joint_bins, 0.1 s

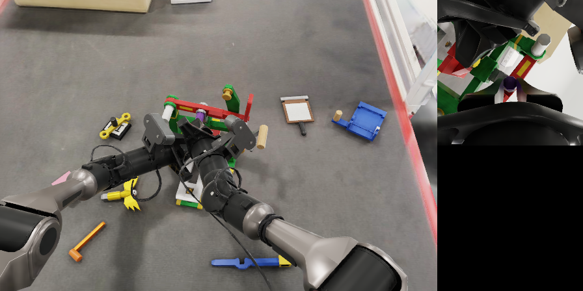R joints 43 120 -81 66 -30 8, 489 22 171, 90 30 -31, 11 54 84, 16. L joints -13 129 -76 64 -48 -41, 496 31 104, 53 -81 -26, 84 54 0, 15. Camera 22 -23 795, 56 0 -83, 1 -100 0

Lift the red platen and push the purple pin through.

128 128 128 128 128 128 86 128 129 129 132 131 126 81
